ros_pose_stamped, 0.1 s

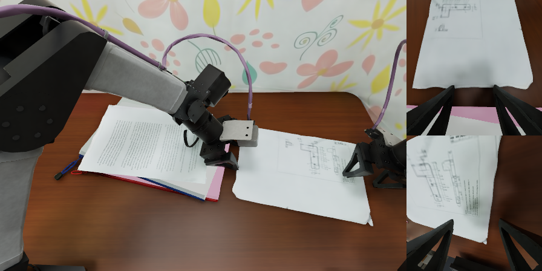R 231 -345 32, 0 29 -96, -17 -94 -29, 74. L 292 -64 14, -12 -63 -77, -98 17 0, 63. Camera -13 8 520, 58 2 -81, 3 -100 0
right_pose: {position: {x: 0.2308, y: -0.3455, z: 0.0320}, orientation: {x: -0.985, y: 0.084, z: 0.012, w: 0.148}}
right_gripper: {position: 0.0744}
left_pose: {position: {x: 0.2921, y: -0.0643, z: 0.0139}, orientation: {x: 0.605, y: -0.720, z: 0.217, w: 0.262}}
left_gripper: {position: 0.0631}

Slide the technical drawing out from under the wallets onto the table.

right_pose: {position: {x: 0.2305, y: -0.3488, z: 0.0783}, orientation: {x: -0.990, y: 0.089, z: 0.017, w: 0.110}}
right_gripper: {position: 0.0755}
left_pose: {position: {x: 0.2927, y: -0.0483, z: 0.0663}, orientation: {x: 0.612, y: -0.720, z: 0.206, w: 0.255}}
left_gripper: {position: 0.0630}
